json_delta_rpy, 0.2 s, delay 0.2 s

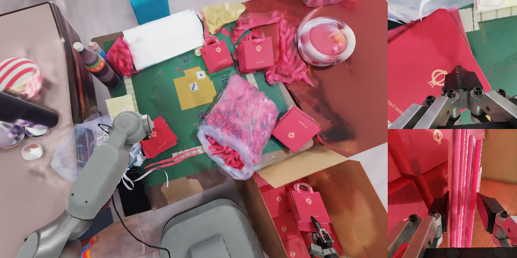R -68 -523 -41, 73 -23 -64, 61 -20 77, 36. L 585 52 83, 19 -3 -98, 97 -14 19, 0. Camera 365 -84 859, 19 -7 -98, -34 -94 0

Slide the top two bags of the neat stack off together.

{"right": {"position": {"x": -0.5, "y": -0.1, "z": 0.9}, "grip": 0.00}}
